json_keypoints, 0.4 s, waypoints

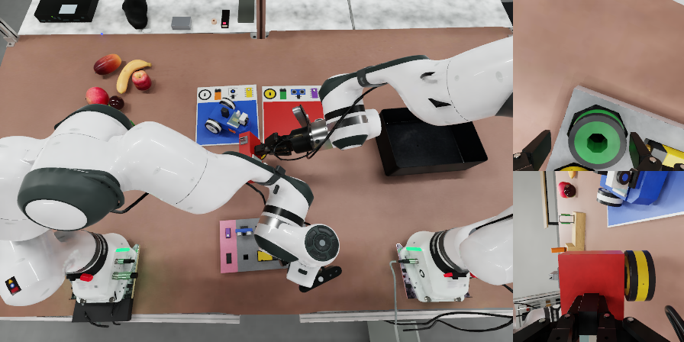R 311 18 165, -2 90 -43, 1 -43 -90, 19. L -3 -105 49, 1 -1 -100, -40 92 -2, 85. Camera -56 18 936, 36 1 -93, 0 -100 -2
{"right": {"points": [313.7, -90.8, 216.1, 311.2, 26.1, 182.6, 311.4, 9.2, 147.0]}, "left": {"points": [-4.1, -102.9, 169.2, -24.2, -56.7, 48.5, 17.8, -152.5, 50.1]}}

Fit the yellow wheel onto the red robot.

{"right": {"points": [313.7, -91.0, 215.8, 311.3, 21.8, 173.6, 311.4, 13.2, 155.5]}, "left": {"points": [59.6, -92.2, 211.5, 39.0, -44.5, 91.3, 81.1, -140.4, 91.7]}}
